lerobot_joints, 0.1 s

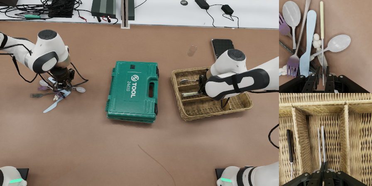R joints 3 13 8 -146 -5 161 98, 456 -393 40, 0 1 -100, -98 -19 0, 4. L joints 4 31 -22 -125 22 152 -87, 482 346 21, 0 0 -100, 83 -56 0, 17. Camera -2 2 903, 45 -5 -89, 0 -100 6
{"right_j1.pos": 3.1, "right_j2.pos": 12.7, "right_j3.pos": 8.5, "right_j4.pos": -145.5, "right_j5.pos": -4.7, "right_j6.pos": 161.1, "right_j7.pos": 97.7, "right_grip.pos": 4, "left_j1.pos": 3.9, "left_j2.pos": 31.2, "left_j3.pos": -21.9, "left_j4.pos": -124.8, "left_j5.pos": 21.8, "left_j6.pos": 152.4, "left_j7.pos": -87.3, "left_grip.pos": 19}

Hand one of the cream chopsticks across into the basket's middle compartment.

{"right_j1.pos": 3.1, "right_j2.pos": 12.7, "right_j3.pos": 8.5, "right_j4.pos": -145.5, "right_j5.pos": -4.7, "right_j6.pos": 161.1, "right_j7.pos": 97.7, "right_grip.pos": 21, "left_j1.pos": 3.9, "left_j2.pos": 31.1, "left_j3.pos": -22.0, "left_j4.pos": -124.8, "left_j5.pos": 21.7, "left_j6.pos": 152.2, "left_j7.pos": -87.3, "left_grip.pos": 0}
